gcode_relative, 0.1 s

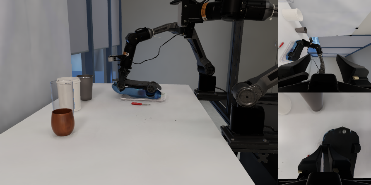R 458 -156 100, 26 1 -97, -6 -100 -2, 17. L 218 127 397, 73 -69 -3, -1 -5 100, 83. Camera 273 1023 321, 8 -97 -23, -100 -8 0

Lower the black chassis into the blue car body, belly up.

T1 G91 G1 X0.4 Y-0.3 Z-2.0 A0.0 B-0.1 C0.0 S0.0
T2 G91 G1 X0.0 Y0.0 Z0.0 A0.0 B0.0 C0.0 S84.0
